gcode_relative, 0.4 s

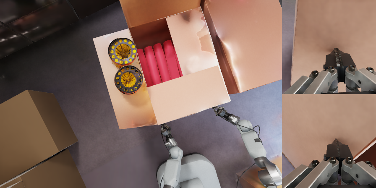R 596 -307 450, 71 48 -51, 67 -68 29, 0. L 570 124 427, 89 11 -45, 30 -87 38, 0. Camera 723 268 1794, 8 -2 -100, -24 -97 0

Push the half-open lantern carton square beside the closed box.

T1 G91 G1 X5.1 Y-4.1 Z3.0 A0.1 B-0.3 C0.5 S0.0
T2 G91 G1 X2.5 Y-5.9 Z3.1 A-0.3 B-0.5 C0.4 S0.0
